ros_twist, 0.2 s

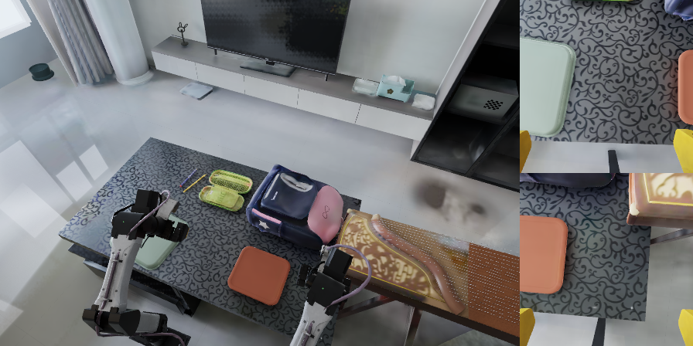R 275 -265 319, 47 3 -88, 3 -100 -2, 94. L 281 271 324, 49 -1 -87, 0 -100 1, 94. Camera -113 -198 1214, 62 22 -75, 33 -94 0

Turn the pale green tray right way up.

right_twist: {linear: {x: 0.000, y: 0.000, z: 0.000}, angular: {x: 0.00, y: 0.00, z: 0.00}}
right_gripper: {position: 0.094}
left_twist: {linear: {x: 0.034, y: 0.033, z: -0.041}, angular: {x: 0.00, y: 0.01, z: -0.02}}
left_gripper: {position: 0.094}
